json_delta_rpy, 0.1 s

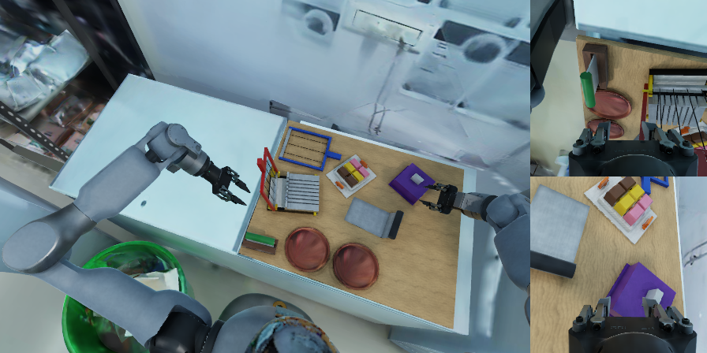R 627 -343 122, 40 37 -84, 90 2 44, 44. L 384 217 215, -3 -71 -71, 98 10 -14, 45. Camera 104 57 1068, 39 14 -91, 33 -95 0

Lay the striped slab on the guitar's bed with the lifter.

{"right": {"position": {"x": -6.8, "y": 2.7, "z": -0.5}, "rotation": {"roll": -1.0, "pitch": -2.6, "yaw": 3.3}, "grip": 0.44}, "left": {"position": {"x": -7.5, "y": -8.0, "z": -10.5}, "rotation": {"roll": 1.4, "pitch": -0.5, "yaw": -0.7}}}
